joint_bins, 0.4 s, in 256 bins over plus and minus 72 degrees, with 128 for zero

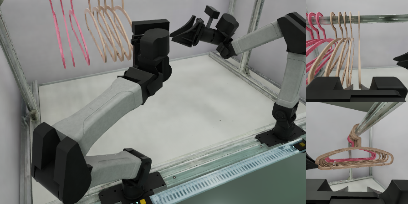R joints 21 95 58 62 -48 20, 376 -17 301, 30 91 28, 95 -31 -1, 45. L joints -59 38 44 -2 -55 5, 235 186 320, 100 -7 4, -7 -100 -3, 17. Camera -414 422 629, 75 -33 -58, -41 -91 0

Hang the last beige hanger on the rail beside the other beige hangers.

128 128 128 128 128 128 158 105 123 129 112 105 118 61
